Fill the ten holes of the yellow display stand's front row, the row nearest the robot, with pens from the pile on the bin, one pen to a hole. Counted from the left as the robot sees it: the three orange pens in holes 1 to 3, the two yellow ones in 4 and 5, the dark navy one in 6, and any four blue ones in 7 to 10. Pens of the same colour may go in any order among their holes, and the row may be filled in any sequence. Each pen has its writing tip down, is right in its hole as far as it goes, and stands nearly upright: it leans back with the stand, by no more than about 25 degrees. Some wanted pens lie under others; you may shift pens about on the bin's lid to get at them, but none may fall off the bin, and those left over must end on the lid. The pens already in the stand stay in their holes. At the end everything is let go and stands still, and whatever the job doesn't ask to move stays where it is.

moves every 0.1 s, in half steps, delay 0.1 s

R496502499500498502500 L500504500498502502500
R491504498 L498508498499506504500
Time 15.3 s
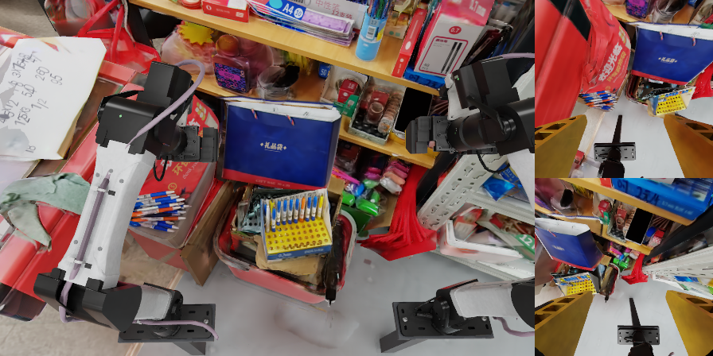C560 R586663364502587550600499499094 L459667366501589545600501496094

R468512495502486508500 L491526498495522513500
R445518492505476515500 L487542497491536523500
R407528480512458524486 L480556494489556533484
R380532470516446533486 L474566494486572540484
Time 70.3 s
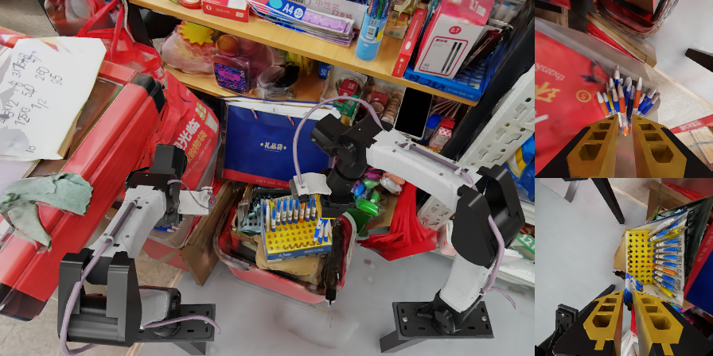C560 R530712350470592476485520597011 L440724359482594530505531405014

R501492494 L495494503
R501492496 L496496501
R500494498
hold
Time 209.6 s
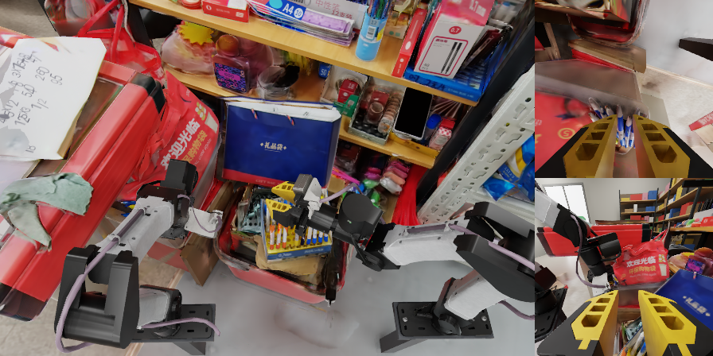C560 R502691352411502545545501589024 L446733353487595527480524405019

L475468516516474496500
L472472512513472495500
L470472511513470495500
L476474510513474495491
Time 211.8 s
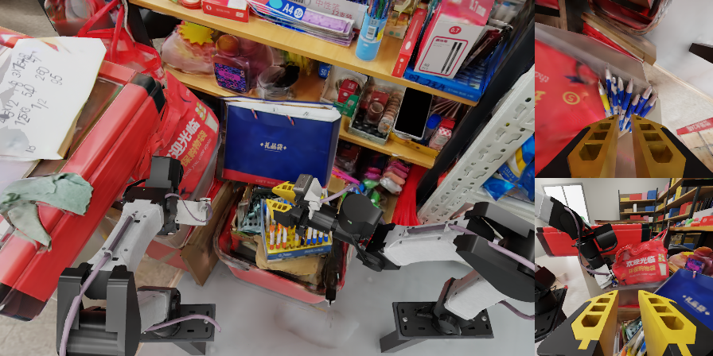C560 R502691352411502546546501589024 L439727356483593533500533406013

L514516554498490492500
L516526564496488491500
L512530544496490493500
L507528523497494495500
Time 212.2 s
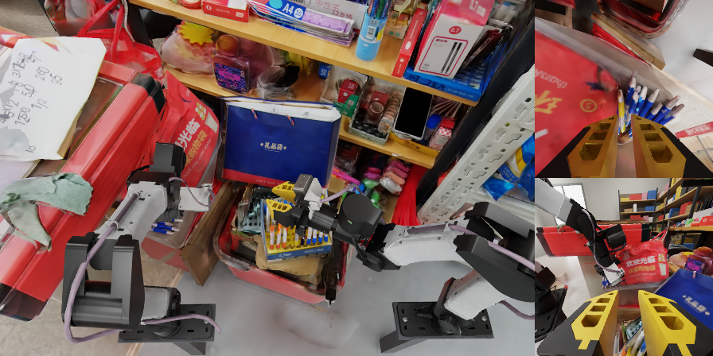C560 R502691352411502546546501589024 L440729365483593532505533406013

L505522505
L504516501
L502516500
L502514500
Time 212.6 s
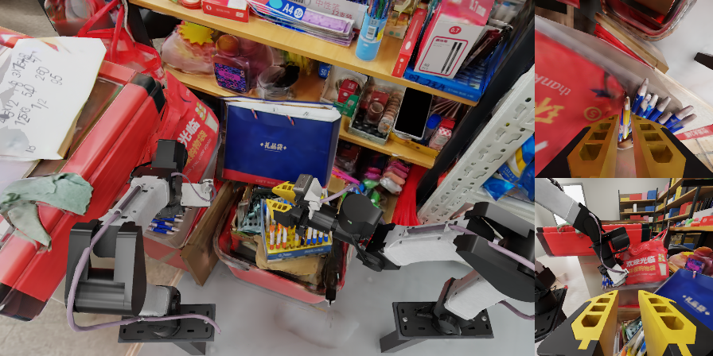C560 R502691352411502546546501589024 L441730367484594531507533406013

L502514500
L504514499
L502512498
L502508498
L502506498
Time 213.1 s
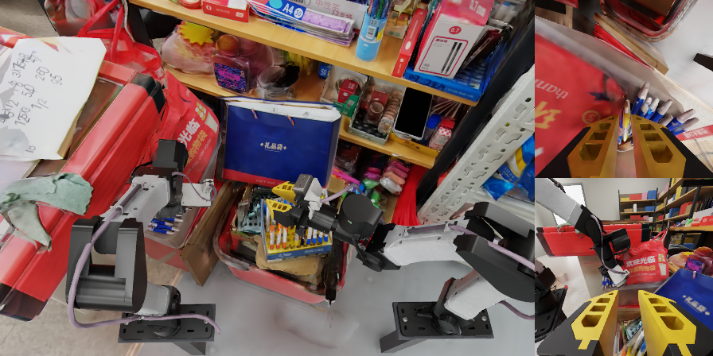C560 R502691352411502546546501589024 L441731367485594531507532406013

L501504496
L501504496
L499504496
L499504496
L501504496
L499504496
L499504496
L501504496
L499502496
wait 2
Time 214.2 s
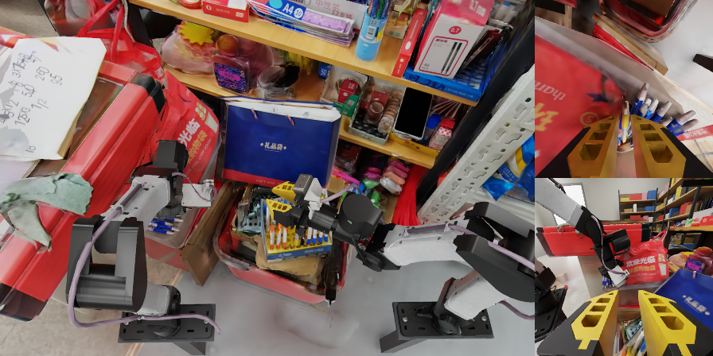C560 R502691352411502546546501589024 L441732367485594530508532405013

hold
L506502501500502498500
L511502502500506498500
L520504506502510498500
L525504509501514496500
L524504505500514498500
L519504502500512498500
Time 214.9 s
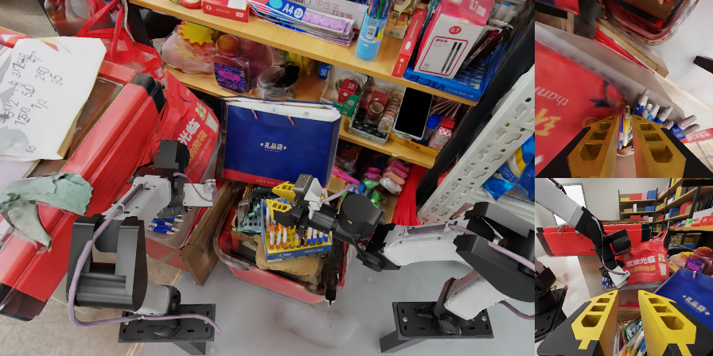C560 R502691352411502546546501589024 L443732368487594531506532405013

L513506501498510498500
L508510500496508501500
L508512498494506501500
L506510499496506501500
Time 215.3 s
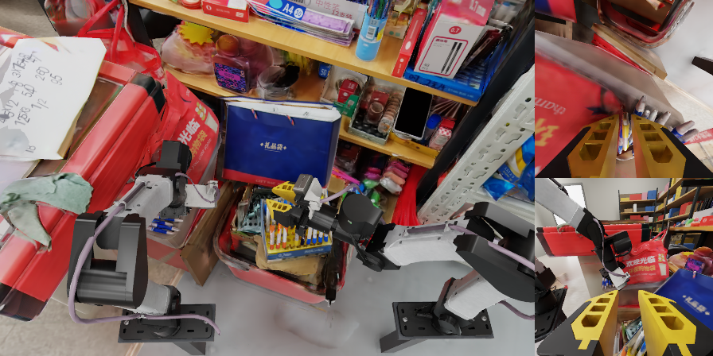C560 R502691352411502546546501589024 L444734367488595530504531405013

L504506501
L504502501
L504502499
L504502499
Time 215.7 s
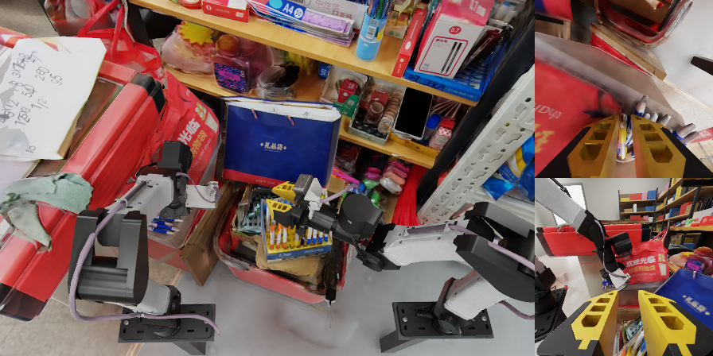C560 R502691352411502546546501589024 L444735367488595529504530405013

L504502499
L504502499
L504502499
L504502499
L504502499
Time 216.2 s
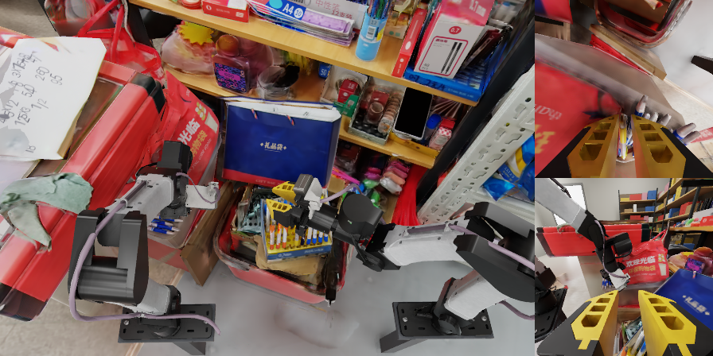C560 R502691352411502546546501589024 L444735367489595529503530405013

hold
hold
hold
hold
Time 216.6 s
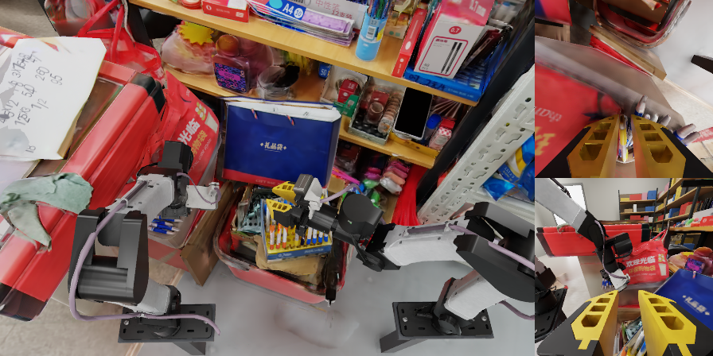C560 R502691352411502546546501589024 L445735367489595529502530405013

L500502500
L500502502
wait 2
L500502502500500500493
L500500502500500500493
hold
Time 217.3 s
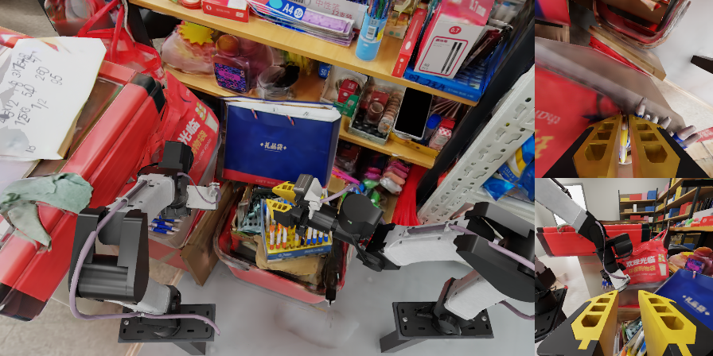C560 R502691352411502546546501589024 L445735367489595529502529404007

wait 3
L499492504502498500506
L499486506506500501500
L499478506506500501500
L499470504508500500500
L499460504508498500500
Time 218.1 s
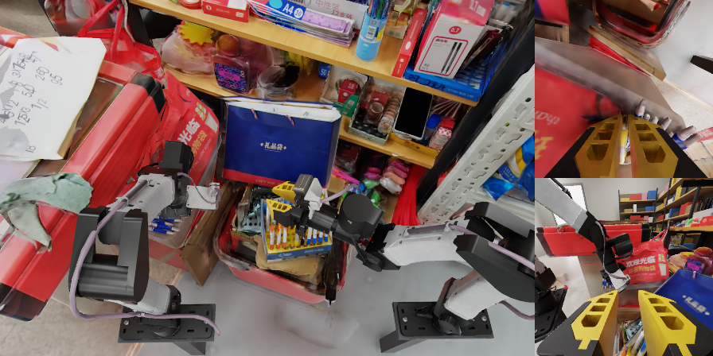C560 R502691352411502546546501589024 L445735367489595529502529404006

L499452504508498500500
L500456508510500500500
L500456518512500499500
L500460518512500499500
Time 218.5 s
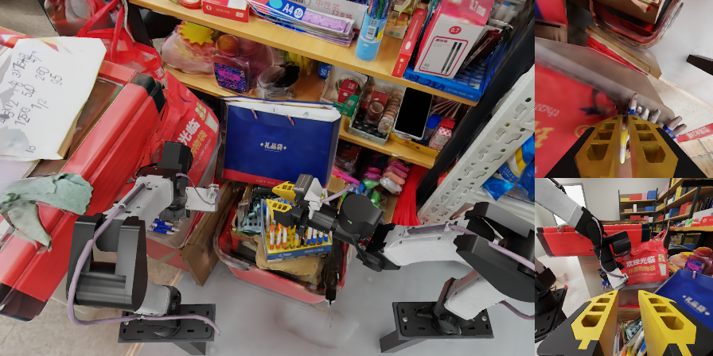C560 R502691352411502546546501589024 L445733365489595528502528404006

L500466518510498500500
L500468518510498500500
L500468518510498500500
L500468518510500500500
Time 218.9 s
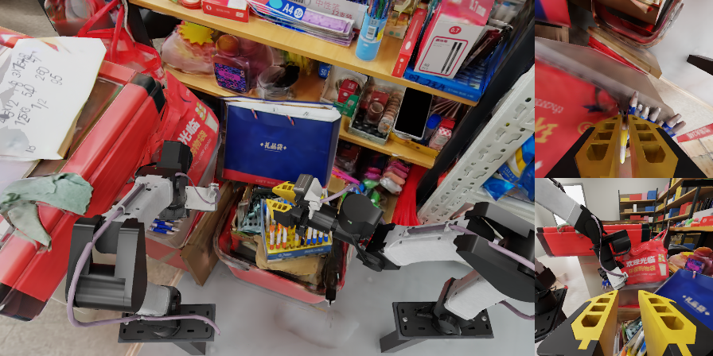C560 R502691352411502546546501589024 L445732365489595528502528404006

L500468518510500500500
L500474516510500500500
L500486508
L498496502
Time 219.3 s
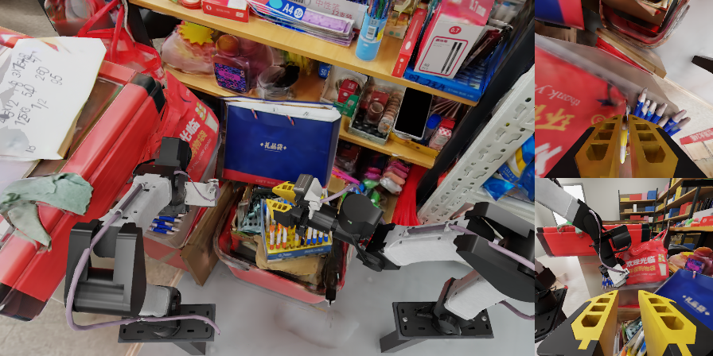C560 R502691352411502546546501589024 L445729367489594532502532405006

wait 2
L502494502
L506492501
L518484500
L528478498
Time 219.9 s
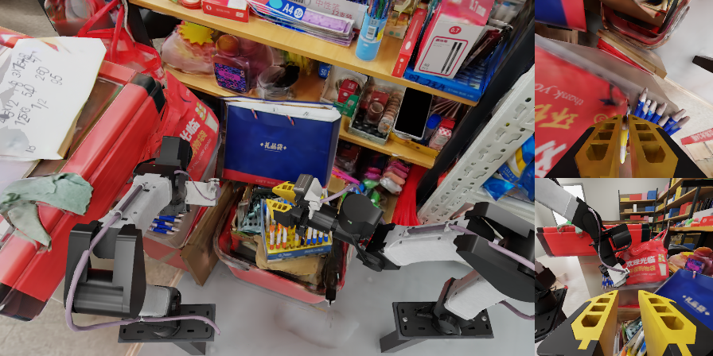C560 R502691352411502546546501589024 L446728367490594532500532405006

L534472498502488498500
L534468498501478494500
L537464500498450480500
L539462501495426470500
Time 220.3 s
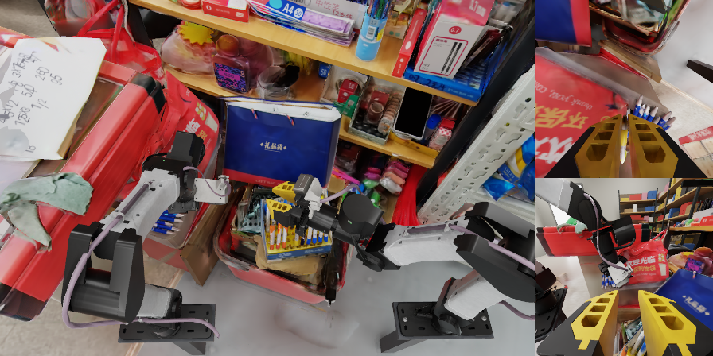C560 R502691352411502546546501589024 L452723366491595530503530405006

L536466504490392457500
L535478502484368448500
L533488501478350446500
L535488500471342445500
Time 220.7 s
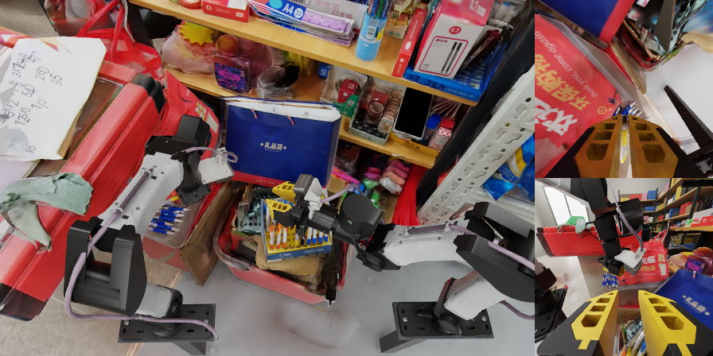C560 R502691352411502546546501589024 L457715366495597523552522417006

L533488501466336448500
L531486501463332453500
L531486501456330461500
L531486501451330466500
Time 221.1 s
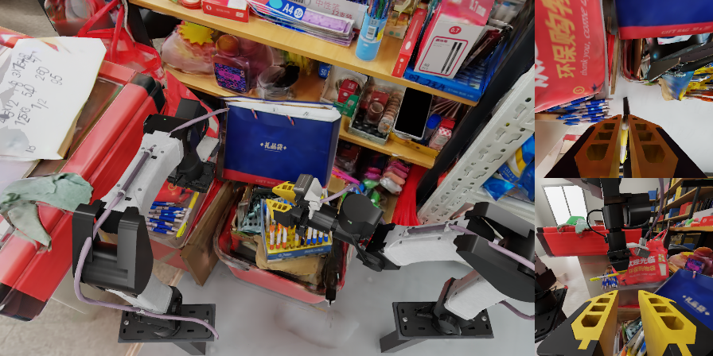C560 R502691352411502546546501589024 L462710366506599508597496477006

L530486504447332473500
L530486504442334478500
L528488504443350484500
L524492505444366490500
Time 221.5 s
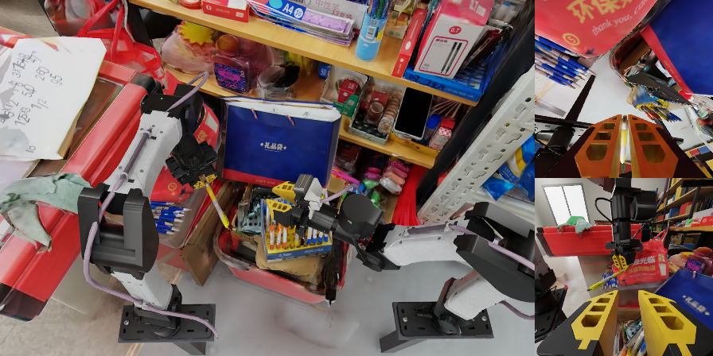C560 R502691352411502546546501589024 L466705366518598494583488554006

L517500504456400494500
L512506506467428497500
L507512503477456499500
L502514502484472500500
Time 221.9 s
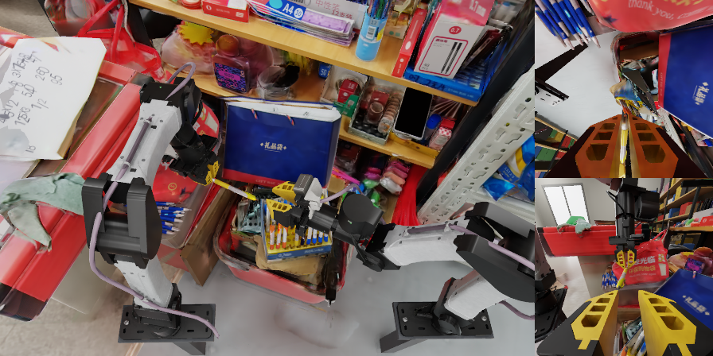C560 R502691352411502546546501589024 L468703366526596487549498587006

L498516500487484499500
L498516500489488498500
L496516501490492500500
L496516501490492500500
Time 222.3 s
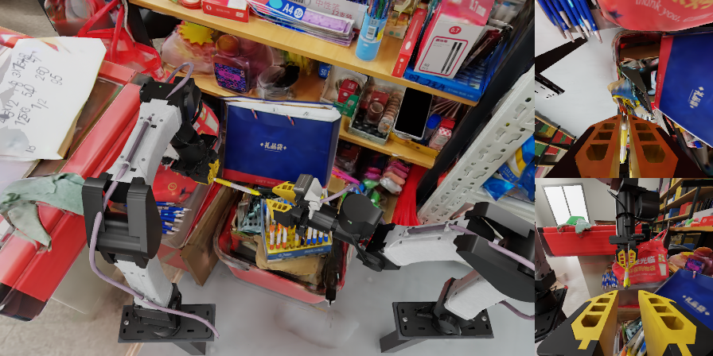C560 R502691352411502546546501589024 L469703366527595487543500590006

L498514500492494500500
L498508500
L500504498
hold
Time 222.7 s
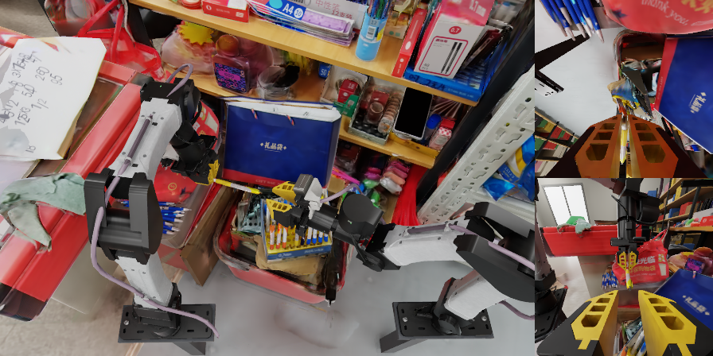C560 R502691352411502546546501589024 L468704366528595484541503591006

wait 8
R489504507
R480510513
R464518522503498503500
R449526530
R449528530
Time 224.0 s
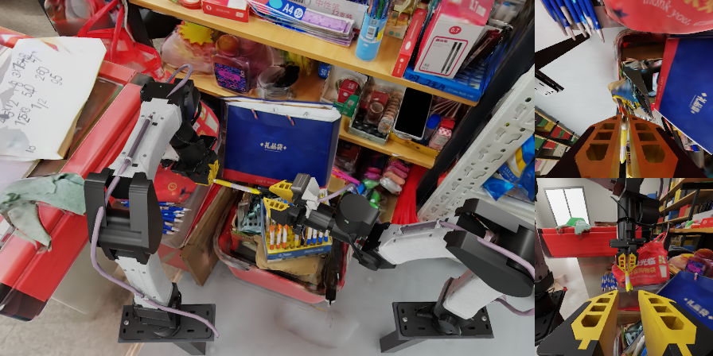C560 R500692353411500546546501589024 L468704366528595484540504591006

R457522526500498502500
R469510517
R480508511
R487506507
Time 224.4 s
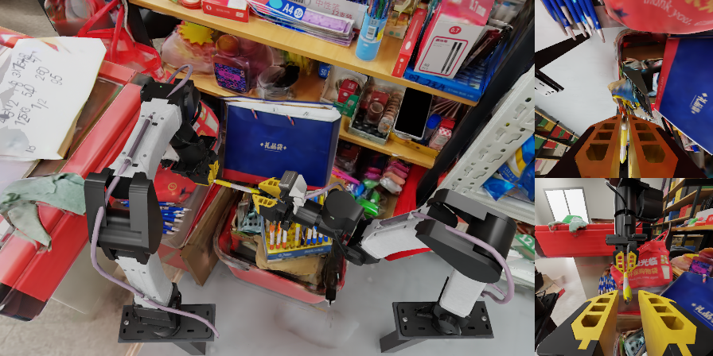C560 R495695357411499546546501589024 L468705366528595484540504591006

R487504507
R487504507
R487504507
R493504504
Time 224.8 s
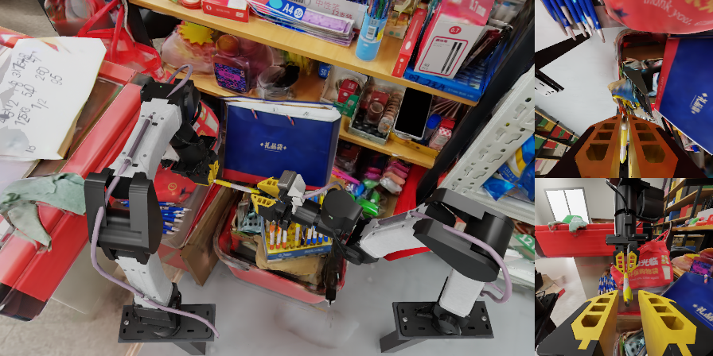C560 R494695357411498545545501589024 L468705366528595484540504591006

R496504501
hold
hold
hold
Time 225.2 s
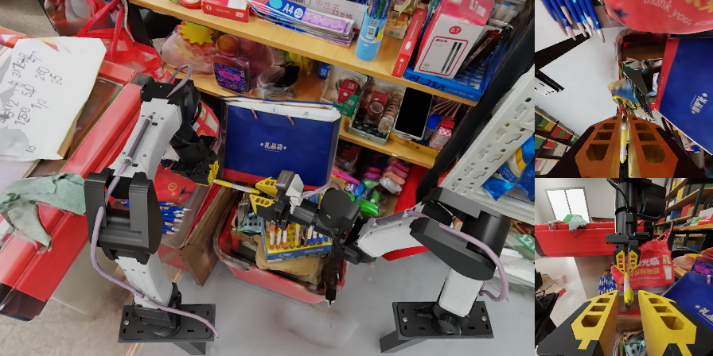C560 R493695357411499545545501589024 L468705366528595484540504591006

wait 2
R500502500500500498500
R500506498
R500504498
R500506500
R500506500498498498476
R500504500500498498476
R500504498500498498490
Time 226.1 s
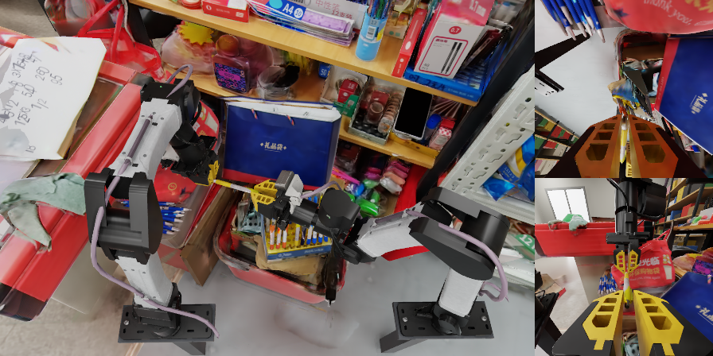C560 R493695357410499544544501590011 L468705366528595484541504591006

R497504497500498498490
R500504498500498498490
L500500500500500500517
L500500500500500500517
L500500500500500500510
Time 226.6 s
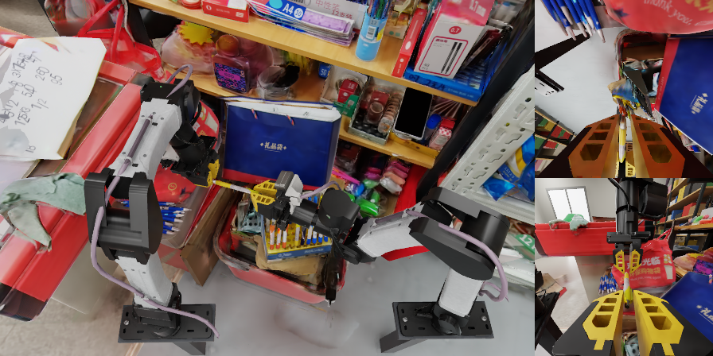C560 R493696357410499544544501590011 L468705366528595484541504591017

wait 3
L500498500
hold
R502498502500502498490 L496490501
R504498501499502496490 L490484502
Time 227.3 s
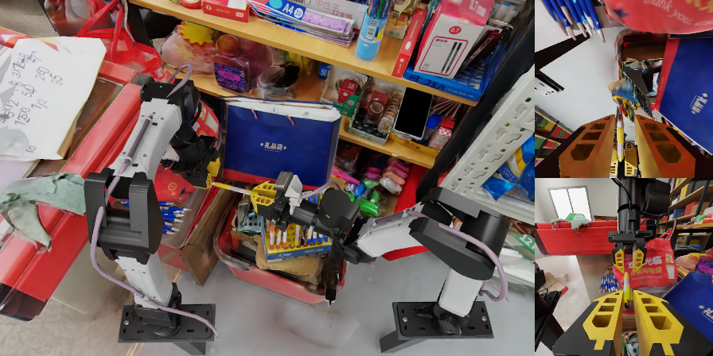C560 R493696356410500543543501590011 L468705366528595483540504591022

R517486486496498482490 L479478507
R533472472495494470490 L472474514
R550438460497486460490 L466478514508504500500
R561422453497478451490 L464484512508504500500
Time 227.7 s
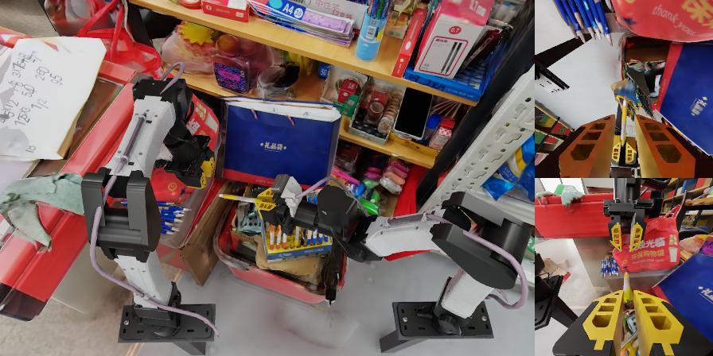C560 R497702354412523541542501591011 L465703365528594481539507592022

R555422453494468446490 L463488510506506501500
R543422455494462448490 L461488509506506501500
R531440464492454448490 L467488509507506503500
R526460472488450447490 L472488510507506503500
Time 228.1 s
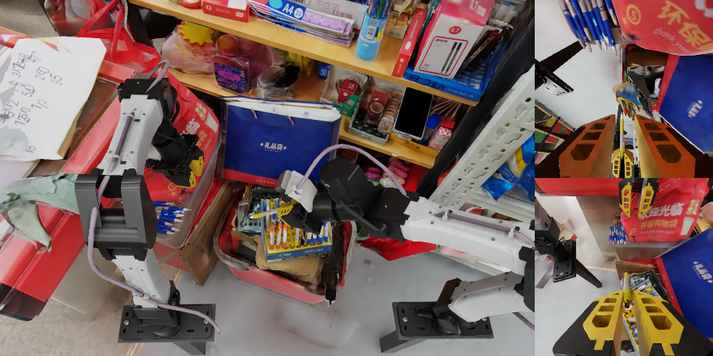C560 R509696346426563523529500596011 L459703365529594482538506592022

R516490490483444451490 L482490510507506503500
R513518501476442450490 L488490511507504503500
R510546510474442459490 L489490513507504503500
R505556513476444468490 L489490513507502505500
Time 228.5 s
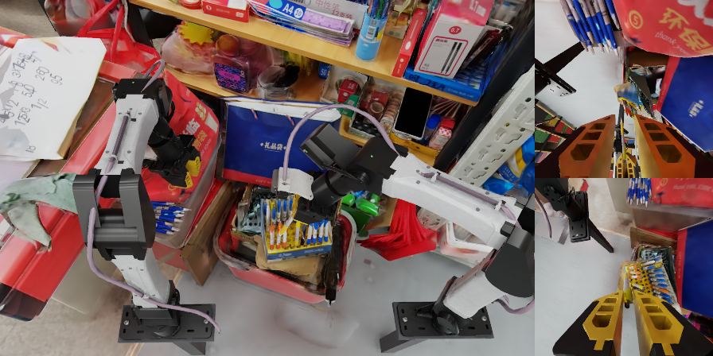C560 R515697344453588494507511599011 L458702365530593481540506592022

R503556512484456483490 L489492513509502504500
R498550511491466496490 L489492515509502504500
R499536504497478505490 L489492513507502505500
R500528502500488508490 L488492511507502505500
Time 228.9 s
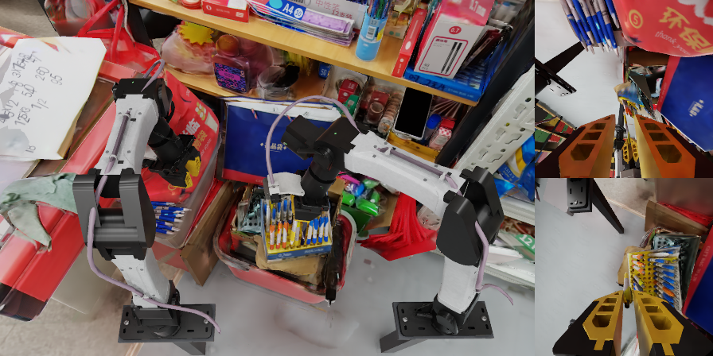C560 R516707347468592477490521597011 L458702365530593481540506592022

R501522496497492507490 L487496507505502505500
R506522490495496503490 L487498505503502505500
R504514489495496503490 L487500505503502505500
R503512487494498501490 L487500507503500505500
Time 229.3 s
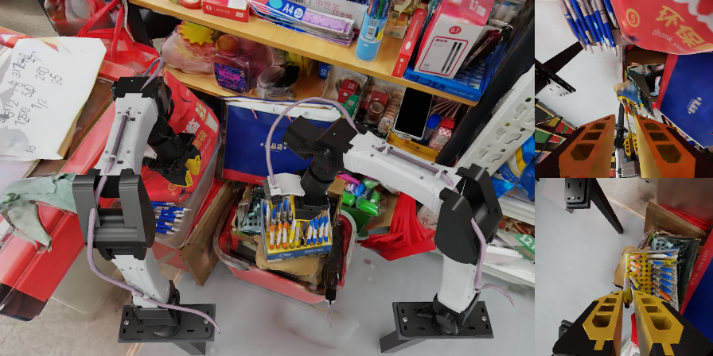C560 R516709348467592478486519597011 L458701365531593481540505591022

R503510487494498501490 L487500505503500505500
R503510487494498501490 L487500505503500505500
R503510487494498501490 L487500507503500505500
R502506489 L487500507503500505500
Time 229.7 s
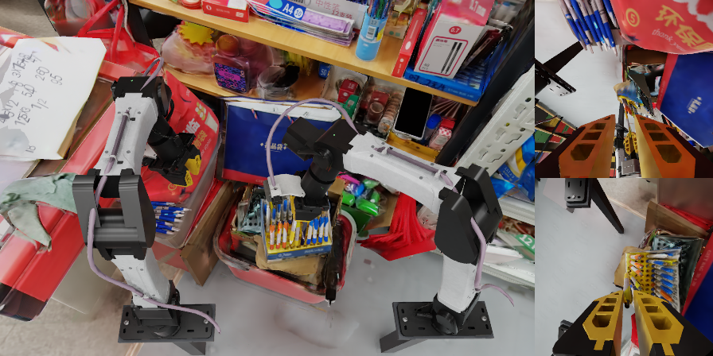C560 R516710348467591477486520597011 L458701365531593481541505591022

R501502494 L487500505503500505500
L487502505503500505500
L487502505503500505500
L487500505503500505500
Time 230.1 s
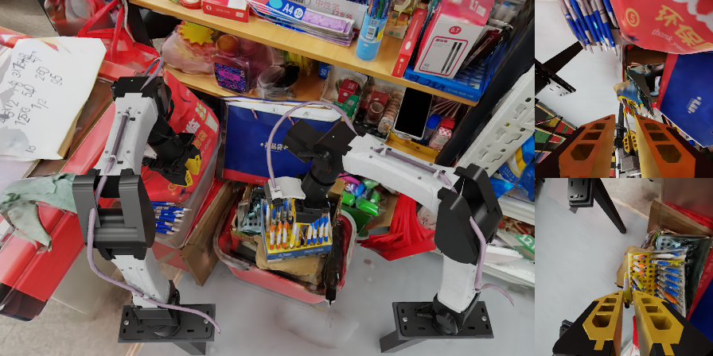C560 R516711347467591475485522597011 L458701365531593481541505591022

L487500505503500505500
L487502505503500505500
L487500505503500505500
L487500505503500505500
L487500505503500505500
L487500505503500505500
L487500505503500505500
L487502505503500505500
L487500505503500505500
R500498502502500502490 L487500505503500505500
R501500504 L487500505503500505500
R500506508504500501490 L487500505503500505500
R496512511506500501490 L487500505503500505500
